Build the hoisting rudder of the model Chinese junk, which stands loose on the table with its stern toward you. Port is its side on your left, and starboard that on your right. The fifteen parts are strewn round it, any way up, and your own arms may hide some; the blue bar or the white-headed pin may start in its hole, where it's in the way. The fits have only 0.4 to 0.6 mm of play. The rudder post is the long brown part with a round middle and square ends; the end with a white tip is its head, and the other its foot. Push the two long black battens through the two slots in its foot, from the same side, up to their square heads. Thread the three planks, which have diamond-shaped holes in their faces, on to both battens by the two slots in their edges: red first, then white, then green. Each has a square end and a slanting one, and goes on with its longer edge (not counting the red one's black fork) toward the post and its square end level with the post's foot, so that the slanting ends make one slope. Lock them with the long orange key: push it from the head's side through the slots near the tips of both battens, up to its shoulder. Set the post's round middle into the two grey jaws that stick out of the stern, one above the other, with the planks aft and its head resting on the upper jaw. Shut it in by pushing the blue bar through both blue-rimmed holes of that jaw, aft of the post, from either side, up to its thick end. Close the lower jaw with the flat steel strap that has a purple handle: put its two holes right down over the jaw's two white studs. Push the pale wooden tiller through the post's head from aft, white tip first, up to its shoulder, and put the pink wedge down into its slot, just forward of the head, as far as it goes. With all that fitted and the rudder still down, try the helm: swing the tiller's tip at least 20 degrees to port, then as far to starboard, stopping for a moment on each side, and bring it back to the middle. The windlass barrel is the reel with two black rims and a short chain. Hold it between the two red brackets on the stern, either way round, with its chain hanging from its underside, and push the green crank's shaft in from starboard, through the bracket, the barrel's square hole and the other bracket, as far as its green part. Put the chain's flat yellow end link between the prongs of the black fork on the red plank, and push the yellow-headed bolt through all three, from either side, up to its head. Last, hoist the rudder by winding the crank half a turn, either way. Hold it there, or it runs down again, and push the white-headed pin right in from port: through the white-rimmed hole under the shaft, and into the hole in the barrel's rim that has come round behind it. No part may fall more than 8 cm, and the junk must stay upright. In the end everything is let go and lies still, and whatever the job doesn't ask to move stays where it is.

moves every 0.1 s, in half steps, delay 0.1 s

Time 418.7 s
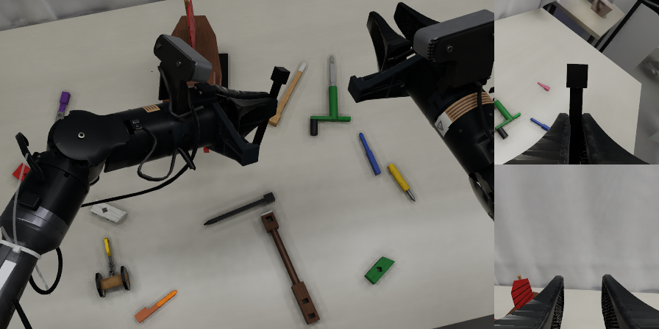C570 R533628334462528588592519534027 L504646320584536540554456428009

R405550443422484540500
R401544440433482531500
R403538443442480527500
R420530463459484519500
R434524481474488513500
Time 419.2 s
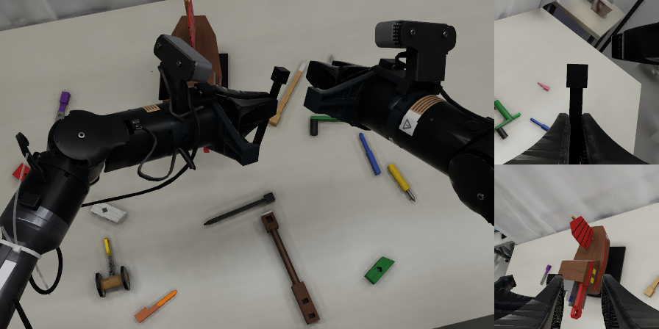C570 R516636322445554563581552526027 L504646320584536540554456428009

R458514496487494508500
R475504503495498505500
R485498506
R489496507
R489496507
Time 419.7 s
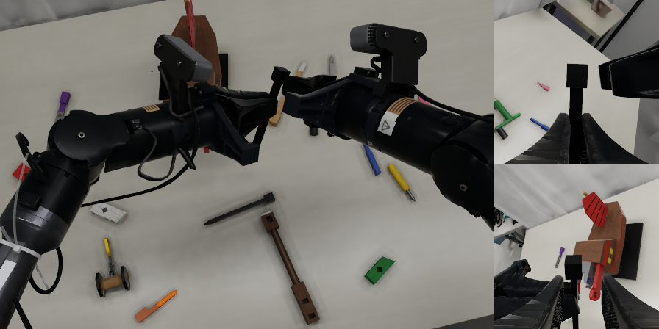C570 R512638321442556559579556524027 L504646320584536540554456428009

R489496507
R491498505
R496498503
R497496504
R498496502
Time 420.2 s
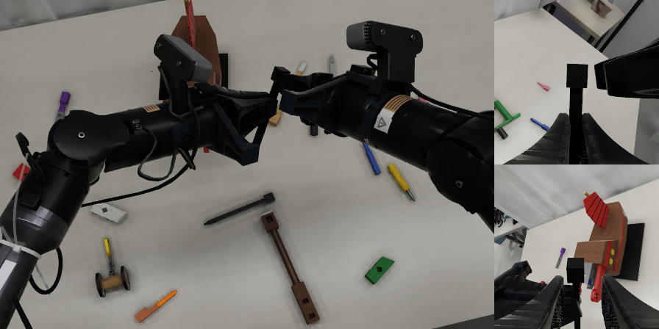C570 R511638322442556559579557524027 L504646320584536540554456428009

hold
hold
hold
hold
R493504507502500498500
R488508513504502499500
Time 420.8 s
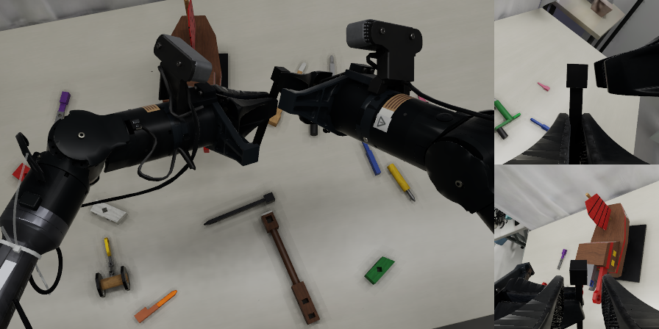C570 R510638322441555559578557524027 L504646320584536540554456428009

R489508511
R490510511
R492512511
R494514511
R494514511
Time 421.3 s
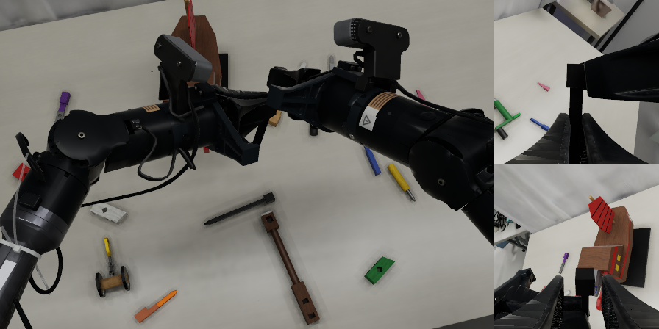C570 R508639324441554560578557524027 L504646320584536540554456428009

R494512511
R492512513
R495508509
R497502504
hold
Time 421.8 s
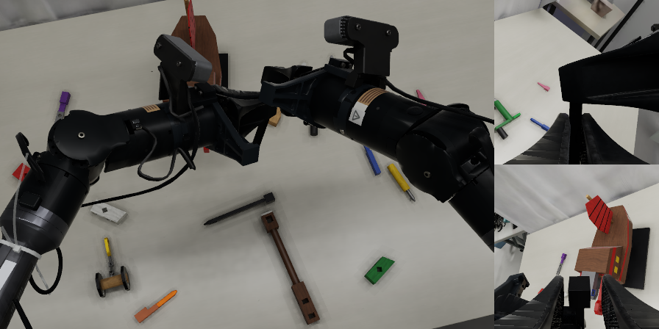C570 R506642326442555560579557524027 L504646320584536540554456428009

hold
hold
hold
R504498501
R504496501502502498500
R504496501
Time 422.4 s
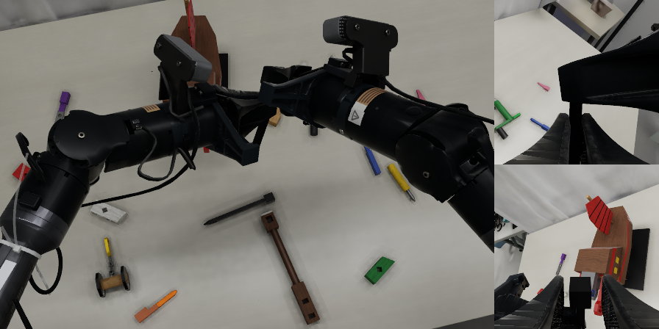C570 R506642326442555561579556524027 L504646320584536540554456428009

R502496498
R502496498
R500496498
R500496498
R502496498
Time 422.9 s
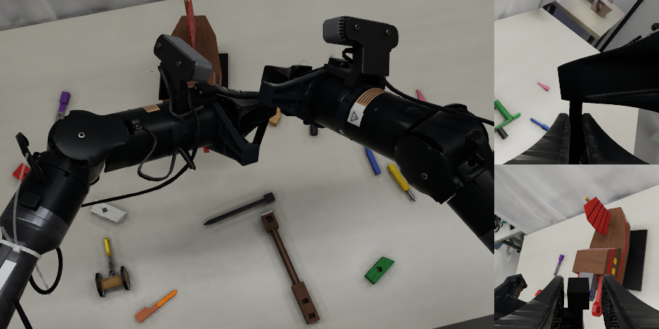C570 R507641326443555561579556524027 L504646320584536540554456428009

R502496498
R500496498
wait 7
R502500500500500500480
R500500500500500500480
R502500502500500500493
R500502500500500500494
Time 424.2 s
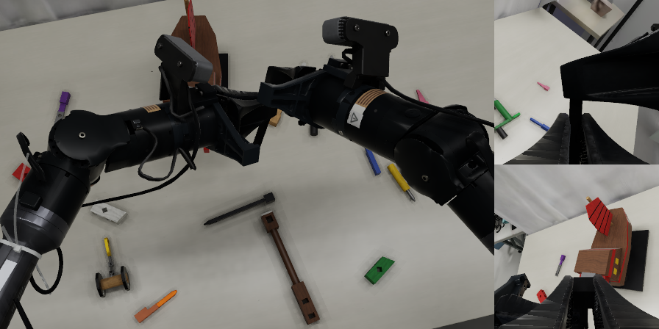C570 R506641326443554561579556524014 L505646320584536540553456428009

R500502500500500500494
R500502500500500500494
hold
hold
hold
hold
L500498500500500500514
L500498500500500500508
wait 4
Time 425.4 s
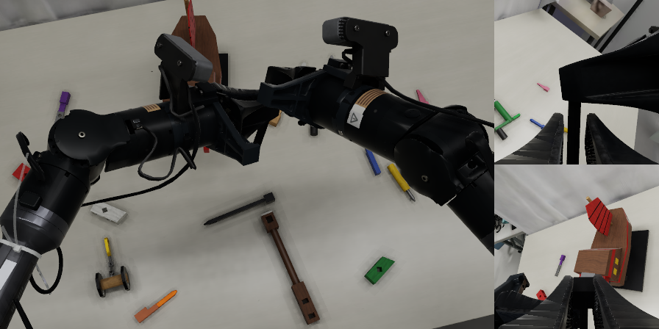C570 R506641326443554561579556524014 L505646320584536540553456427016

hold
L493498495
L485494490
L470488482
L459486476502500502500
R511498508496502499490 L447522461512508516506
R520496513492506501490 L438558447523516527506
R538534519476514497490 L443594440522518535511
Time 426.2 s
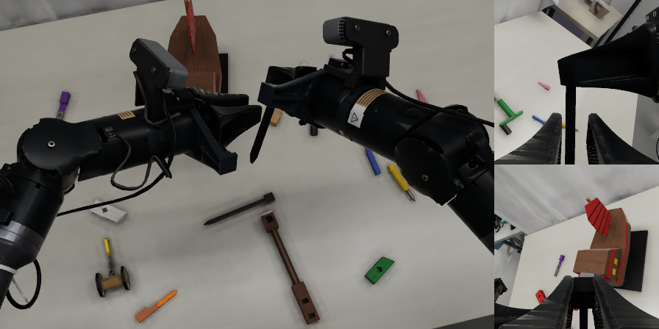C570 R508641326444555561580556523014 L496645315584537540553462424021

R547574522463522493490 L452610439515516536508
R551608523455526492490 L459618442505512535509
R554628521451528489490 L465620445499508534506
R557636514451528489490 L468622449496504534508
R560636506451528487490 L470624452494502533506
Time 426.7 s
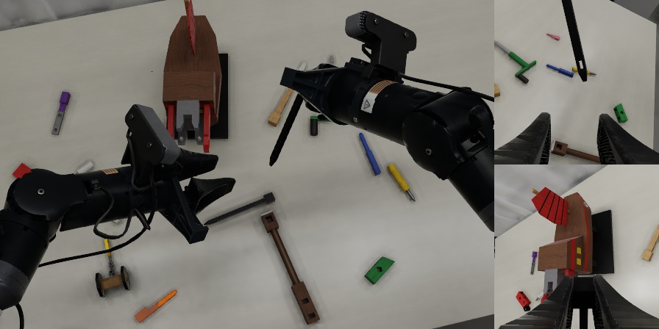C570 R519660330457574552584554492014 L488670301576556533552476418038

R563634498451528487490 L473624448492504531500
R566632493451530487490 L477624445492506531500
R569630485451530489490 L483622445490508527500
R572628477451532489490 L489624446488506527500
R573626469451532489490 L498620453485504522500
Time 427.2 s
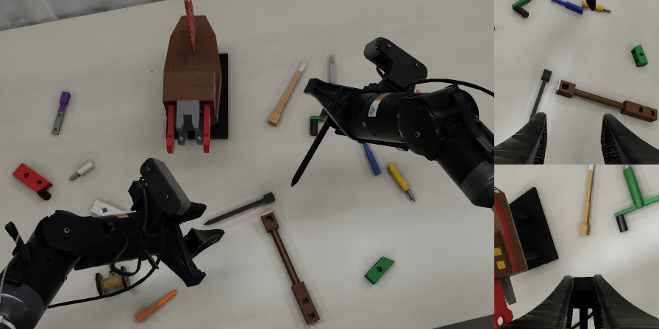C570 R530682329470588537583543464014 L485691292567570526553480418040

R570622461449534489490 L506610458483500518500
R571620453449534489490 L508586471486498512500
R572618447449534487490 L507568477489498509500
R571616439449534487490 L502542486493498505500
R569614433449534487490 L497526490496498503500
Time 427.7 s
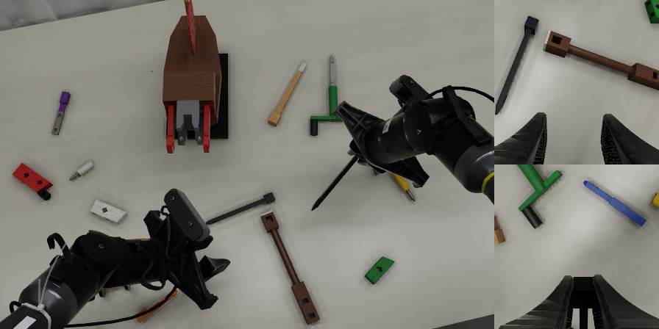C570 R543704322482597514573522436014 L487706286561576520555477420040

R562604432453532490490 L495516491
R553594434459528490490 L495514489
R537576448469520492490 L495514489
R525562463478514495490 L495514489
R515540478486508496490 L495512493
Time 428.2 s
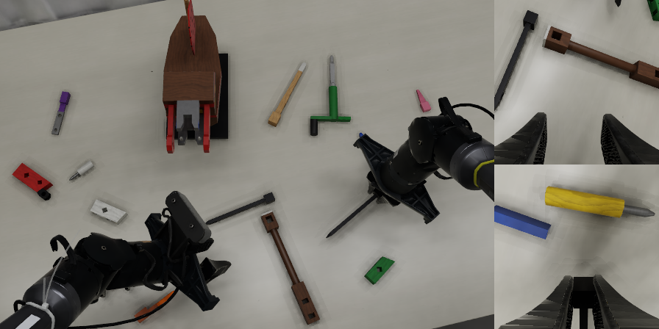C570 R552720312489599494563503423014 L486707286561577520556477420040

R510524485490506499490 L497508496
R506514487492506499490 L498504498
R506512487492504499490
R506512487492504499490
R506512487492504499490
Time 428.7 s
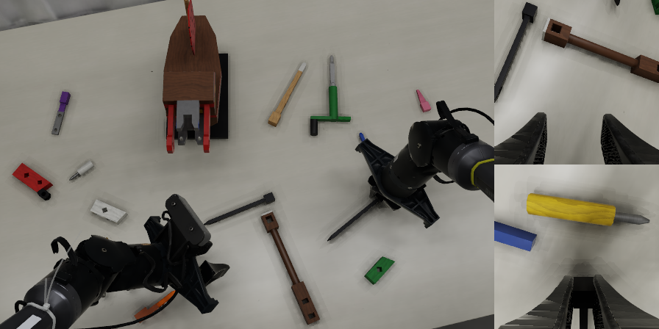C570 R553722312489599494562502422014 L486708285560577519556477420040

R504510488492504499490
R503506492
R501502496
hold
hold
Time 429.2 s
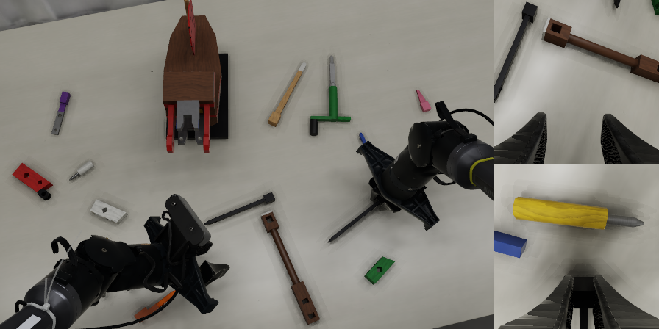C570 R554723311489599492561500421014 L486708285560578519556477420040

hold
hold
hold
hold
hold
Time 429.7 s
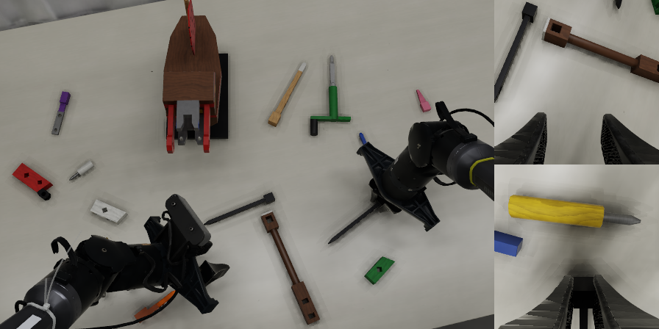C570 R554723310490599490561499421014 L486708285560578519556477420040

R500506502
R500512500
R500516500
R500512502
R500508502
R500500500500500500490
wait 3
R500502502502500500514
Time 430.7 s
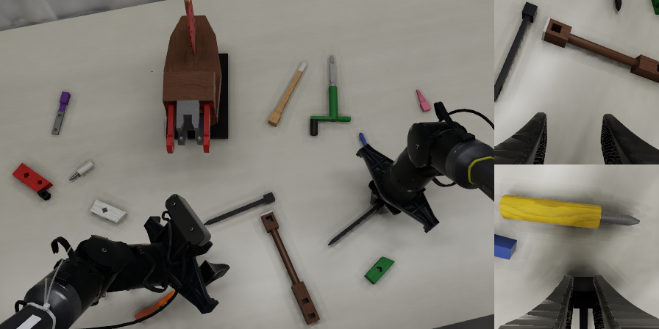C570 R554724310490599489561498421014 L486708285560578519556477420040

R500502502502500500507
hold
hold
hold
hold
